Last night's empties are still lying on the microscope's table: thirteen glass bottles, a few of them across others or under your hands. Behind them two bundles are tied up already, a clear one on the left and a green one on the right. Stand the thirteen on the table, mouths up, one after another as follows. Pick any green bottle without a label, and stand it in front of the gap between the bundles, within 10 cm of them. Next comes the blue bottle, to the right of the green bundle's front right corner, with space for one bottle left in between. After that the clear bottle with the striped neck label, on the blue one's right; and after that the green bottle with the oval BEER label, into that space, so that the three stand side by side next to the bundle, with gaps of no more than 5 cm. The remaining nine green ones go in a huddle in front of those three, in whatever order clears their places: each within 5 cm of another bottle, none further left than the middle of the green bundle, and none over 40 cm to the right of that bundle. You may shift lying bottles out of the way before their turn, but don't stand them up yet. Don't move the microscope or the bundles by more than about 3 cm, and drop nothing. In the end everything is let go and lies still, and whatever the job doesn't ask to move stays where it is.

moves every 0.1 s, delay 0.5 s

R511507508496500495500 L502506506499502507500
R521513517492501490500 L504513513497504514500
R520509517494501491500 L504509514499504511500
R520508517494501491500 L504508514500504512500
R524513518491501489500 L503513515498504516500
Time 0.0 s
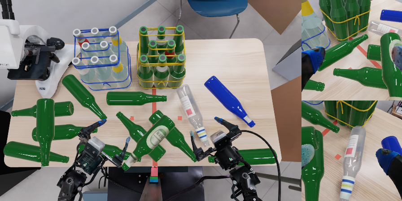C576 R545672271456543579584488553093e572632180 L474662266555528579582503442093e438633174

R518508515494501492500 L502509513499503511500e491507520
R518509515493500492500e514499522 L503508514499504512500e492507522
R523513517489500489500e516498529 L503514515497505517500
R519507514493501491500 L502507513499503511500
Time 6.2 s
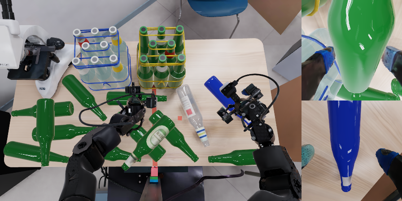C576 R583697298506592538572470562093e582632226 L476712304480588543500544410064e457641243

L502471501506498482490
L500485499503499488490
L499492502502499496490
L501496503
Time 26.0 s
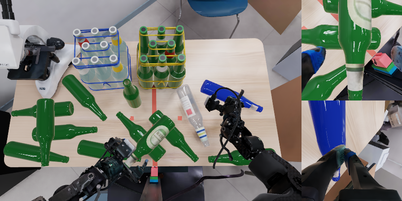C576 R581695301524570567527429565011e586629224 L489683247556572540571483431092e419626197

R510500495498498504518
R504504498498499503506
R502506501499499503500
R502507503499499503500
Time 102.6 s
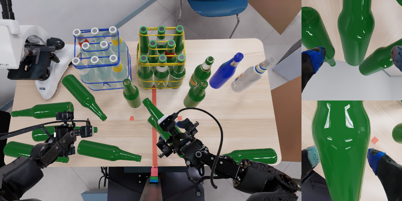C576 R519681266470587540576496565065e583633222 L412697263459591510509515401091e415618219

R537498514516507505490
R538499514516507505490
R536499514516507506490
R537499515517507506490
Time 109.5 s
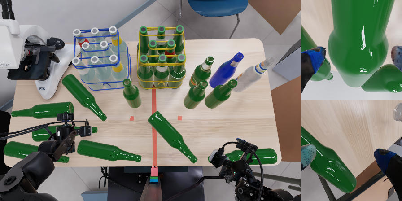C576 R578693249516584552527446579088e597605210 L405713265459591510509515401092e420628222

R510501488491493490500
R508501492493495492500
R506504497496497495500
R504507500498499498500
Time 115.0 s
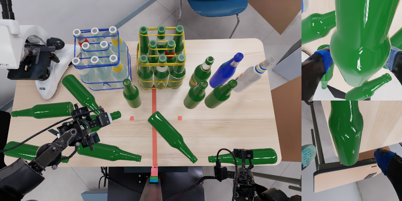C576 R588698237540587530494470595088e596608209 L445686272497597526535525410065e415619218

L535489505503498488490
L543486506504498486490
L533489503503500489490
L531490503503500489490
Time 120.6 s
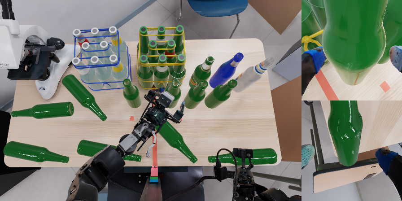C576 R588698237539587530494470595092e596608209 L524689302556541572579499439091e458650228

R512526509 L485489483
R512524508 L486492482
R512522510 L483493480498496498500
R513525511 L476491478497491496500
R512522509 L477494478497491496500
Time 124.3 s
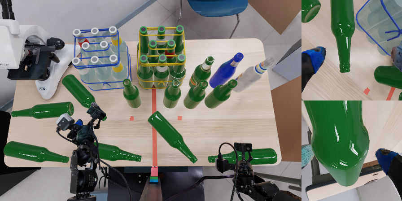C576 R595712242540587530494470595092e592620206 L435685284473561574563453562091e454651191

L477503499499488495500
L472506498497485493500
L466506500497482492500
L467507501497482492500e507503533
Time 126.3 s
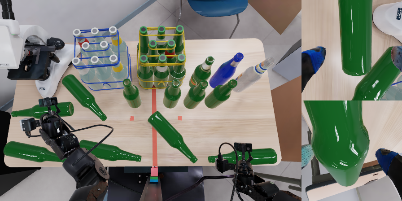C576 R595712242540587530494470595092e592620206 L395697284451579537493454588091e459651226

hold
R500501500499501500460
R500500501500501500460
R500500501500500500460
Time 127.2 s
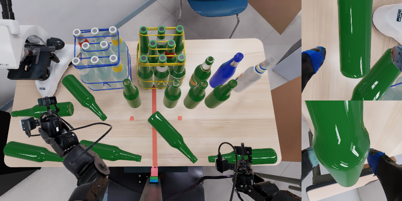C576 R595713242539587530494470595064e592620206 L395698285452580537492454588091e459651228

R497472512503503503490
R500484517504503503490
R501491515504503503490
R502491513503503502490
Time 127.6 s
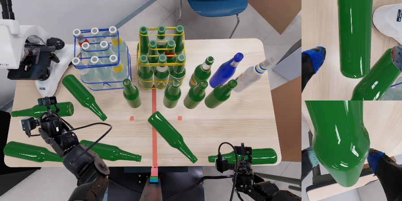C576 R594711242538588528496471596064e593618207 L395698285452580537492454588091e459651228

R502491513503502502490
R501492513503502502490
R502493512503502501490
R502493512503502501490
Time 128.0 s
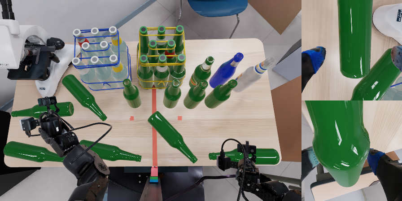C576 R593705244534590528503469595064e595613208 L395698285452580537492454588091e459651228

R502493511503501501490
R502495508
R502496506
R501496505
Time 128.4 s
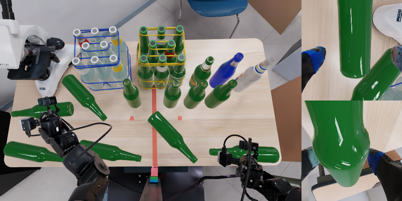C576 R593703247532590528508468594064e596611209 L395698285452580537492454588091e459651228

R501496505
R502497505
R503497504
R502498503
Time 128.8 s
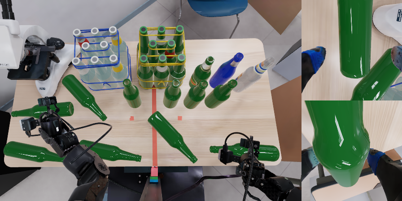C576 R593702248531591529509467594064e596610209 L395698285452580537492454588091e459651228

R502499502
hold
hold
hold
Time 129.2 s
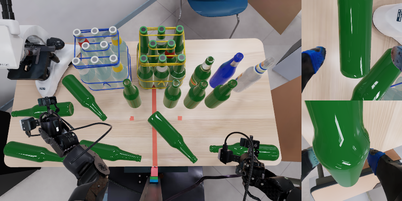C576 R593702249531590530509466594064e596610209 L395698285452580537492454588091e459651228

R500495515503504506490
R499490529506508511490
R502490526505506507490
R505490524505506508490
R502490526506508513490
R504485534509509514490
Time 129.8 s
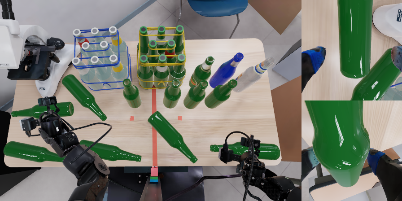C576 R592702250528591530513466593064e596610209 L395698285452580537492454588091e459651228

R506483535509509514490
R505484531508508514490
R504484529509508515490
R504485527510508515490
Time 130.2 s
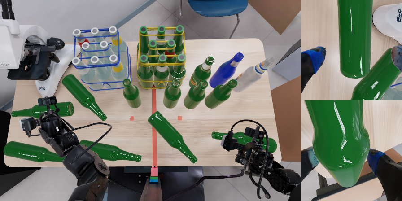C576 R592698261517592534528462588064e596608211 L395698285452580537492454588091e459651228

R504486525510508515490
R503487523510508516490
R501487522510508517490
R500488522510508517490
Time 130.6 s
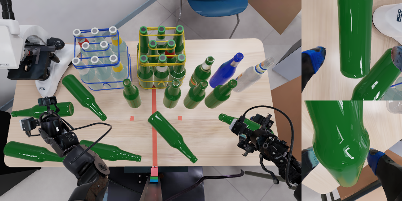C576 R593691274503590543547460579064e596608211 L395698285452580537492454588091e459651228

R499488522511507517490
R497488521511507517490
R497489521511508517490
R495489522511508518490
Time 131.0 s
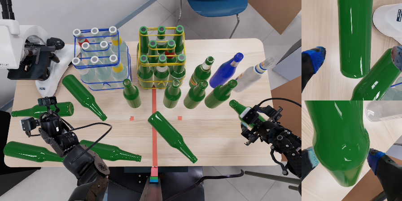C576 R594687283490584554563464568064e596610212 L395698285452580537492454588091e459651228

R494489522511508518490
R494490521511508518490
R494491521512508518490
R494495520512508518490
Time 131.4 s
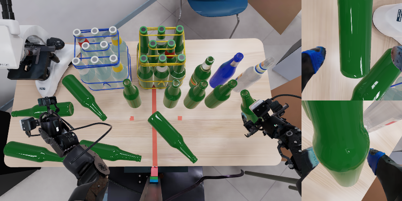C576 R593684290479573565577471557064e594615212 L395698285452580537492454588091e459651228

R495499519512508519490
R496503514509506514490
R497505509506503508490
R498505505504502506490
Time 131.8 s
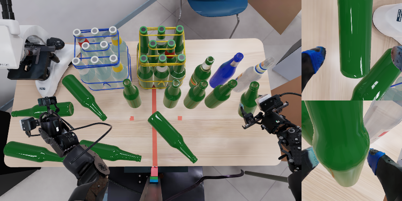C576 R591682297471560575587484546064e591622214 L395698285452580537492454588091e459651228

R496502506504501506490
R496502505504501505490
R496501505504501505490
R496501505504501505490e497501511
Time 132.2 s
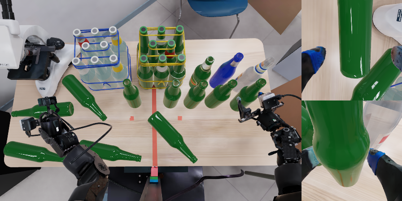C576 R591685301470549582593495537064e587629218 L395698285452580537492454588091e459651228

R496501505504501505490e496501511
R496500503503500503490
R496499502502500502490
R496498502
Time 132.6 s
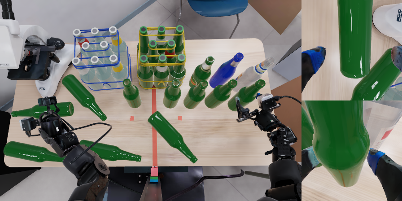C576 R591688302470547583593498536064e584632221 L395698285452580537492454588091e459651228

R496498501502499502490
R496498501502500502490
R496498501502500503490
R497500500
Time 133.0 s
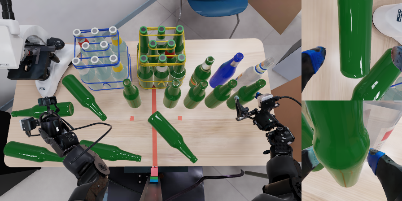C576 R591688303469544585594499535064e583632223 L395698285452580537492454588091e459651228

R497499501
R498499501
R498499501
R498499501
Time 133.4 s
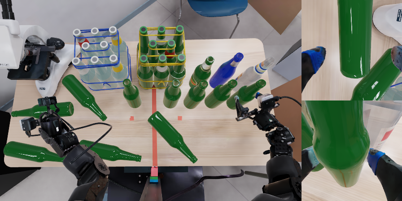C576 R591689303469543585594499534064e583632223 L395698285452580537492454588092e459651228

hold
hold
hold
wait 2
R500500500500500500524
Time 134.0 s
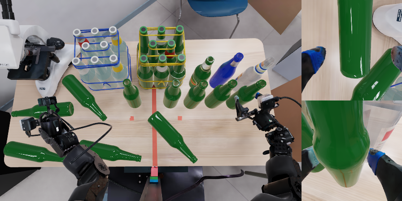C576 R590689303469542585594500534064e583632223 L395698285452580537492454588092e459651228

R500500500500500500524
R500501500500500499519
R501504497
R501504497
R501503498
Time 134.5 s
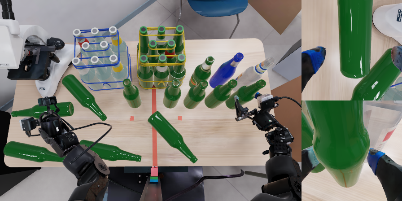C576 R590688303468541585594500535067e583632224 L395698285452580537492454588092e459651228

R502503498
R505497487 L493511507
R508492479 L488520513
R507492483 L490516510
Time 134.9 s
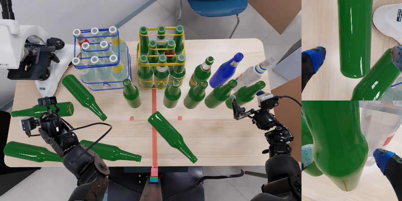C576 R589687304468539586594501535086e584632223 L395698285452580537492454588092e459650229

R505493486501502500500 L492512507
R505493485503503500500 L492511506
R506495484503503499500 L492510505
R505494488503502499500 L493508505
R503496493 L495505503
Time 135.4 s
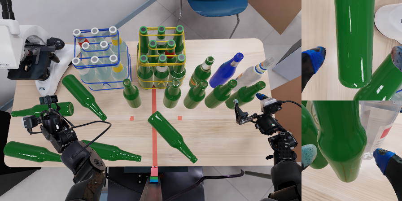C576 R592685299469541586594499535086e586630218 L393704288453580537492454589092e455648232

R503495495504502501500 L496504502
R502493495506503502500 L496504502
R501495493505502503500e502496499 L495504502
R501495494505501503500e502497500 L495504503
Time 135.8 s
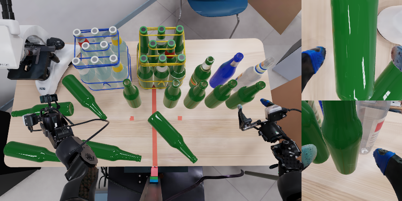C576 R594684293472538588595498531086e589627212 L390708290452580537492454589092e451645235

R501498493504501502500 L495504502
R502497496504502502500 L496502502
R502500497 L498501501
R501500499
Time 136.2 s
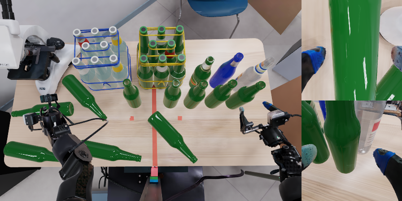C576 R595682291474531591596499528086e589626210 L389710291452580537492454589092e447642237

L498499500
L497498500
L497498500
L497498500
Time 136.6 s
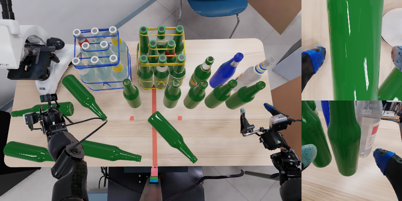C576 R595680289473527593596500528086e590625210 L388711292453580537492455589092e444640239

L498499500
hold
hold
hold
hold
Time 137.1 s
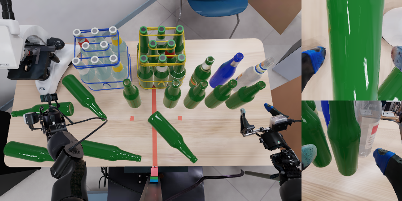C576 R595680289474527593596500527086e590626210 L388711291453580537492454589092e443639239

L501500500499500500460
L500500500499500500460
L500500500500500500460
L500499501500500500460
L500500500500501500460
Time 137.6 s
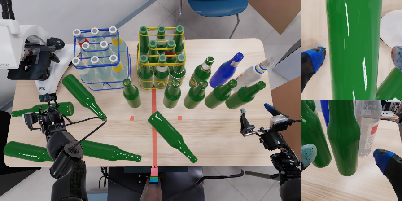C576 R595680289474526593596500527086e590626210 L388711292452580537492454588092e443639239

L500500500500500500460
L503488499
L505477497501501501490
L507466496506505507490
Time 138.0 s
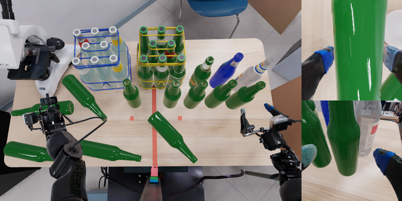C576 R595680289474526593596500527086e590626210 L388711291452580536491455589065e443640239

L509461495510509510490
L503474495506506508490
L497488498502502505490
L495493501501500503490
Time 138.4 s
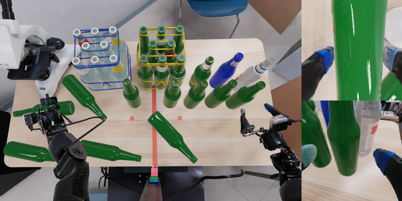C576 R595680289474526593596500527086e590626210 L392709290456582536490455589065e448643236

L496493502
L497494502
L497495503
L498496502
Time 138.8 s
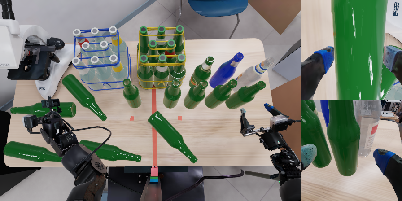C576 R595680289474526593596500527086e590626210 L395701289454576546500449586065e457650229

L498497501
L498497501
L499498501
hold
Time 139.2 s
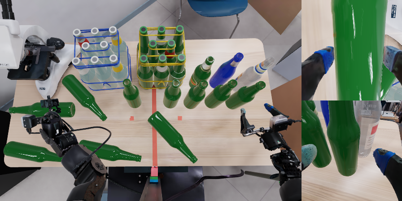C576 R595680289474526593596500527086e590626210 L394700289453575546501448586065e457650228

R500500500500500500507 L511493497505506504490
R500500500500500500507 L523488494509511507490
R500500500 L532490489510514507490
L534494486509514506490
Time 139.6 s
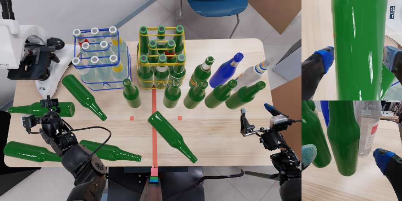C576 R595680289474526593596500527086e590626210 L394700289452575546501448586065e459651226

L534493487509514506490
L533493487509513507490e508502455
L521497491506508504490e497501465
L523499490504510504490
L527493490507511506490
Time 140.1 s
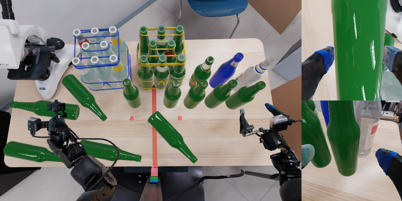C576 R595680289474526593596500527092e590626210 L405695287455562564523438575065e466654216

L522495491506508504490
L526499491505509502490e494495471
L530494490508511504490e490492466
L524496491505511504490
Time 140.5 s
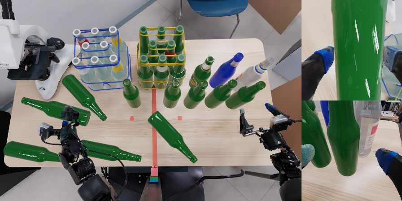C576 R595680289474526593596500527092e590626210 L415692284461552576538434564065e470654203

L525498491505510503490
L528492491508512505490
L523495492505509503490e486492480
Re502496504 L525497492505509502490e481491480
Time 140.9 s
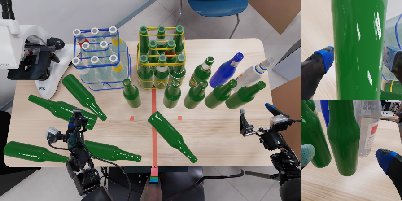C576 R595680289474526593596500527092e590626210 L426689281470540587552431550065e471653194

Re502496504 L530494491507513505490
R499501499 L523496493505510503490
R501499501 L523497493505510502490
L527492492507512504490e481492490
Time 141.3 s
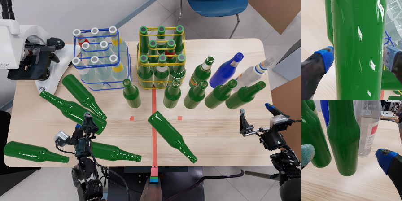C576 R595680289474526593596500527092e590625210 L437687279481532593561430536065e469650186

L521496493504509502490e479493491
L523497492504511503490
L527492493508513504490
L520496494505509502490
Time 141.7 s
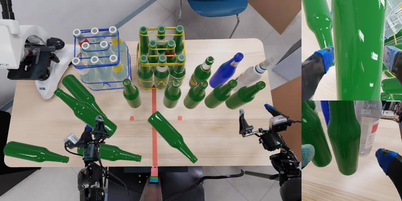C576 R595681289474527593596501527092e590625210 L447685277494522597570431520065e464647181

R486496494498496501500 L516499494503507501490e486496499
R473493488496492503500 L516497494504508502490e483496500
R464493484494490504500 L522496494505510502490
R462495486493490504500 L522496493505510502490
